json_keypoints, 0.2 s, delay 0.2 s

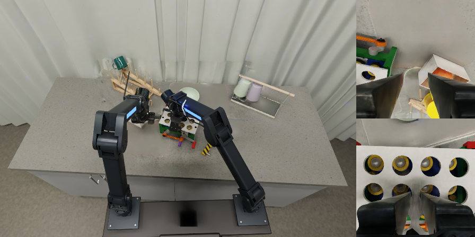R 467 11 136, 30 -13 -94, -34 -94 2, 14. L 408 196 183, 24 -2 -97, 10 100 0, 35. Camera -164 44 1059, 56 -2 -83, -3 -100 0
{"right": {"points": [430.1, 27.0, 249.3, 472.5, 27.2, 135.7, 460.8, -5.0, 136.4]}, "left": {"points": [379.0, 199.1, 299.8, 411.1, 223.8, 183.5, 405.7, 168.9, 183.4]}}

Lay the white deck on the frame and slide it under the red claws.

{"right": {"points": [431.8, 27.4, 251.5, 470.8, 23.7, 137.6, 464.2, 4.8, 137.7]}, "left": {"points": [379.2, 199.0, 299.8, 411.2, 223.6, 183.5, 405.8, 169.0, 183.4]}}
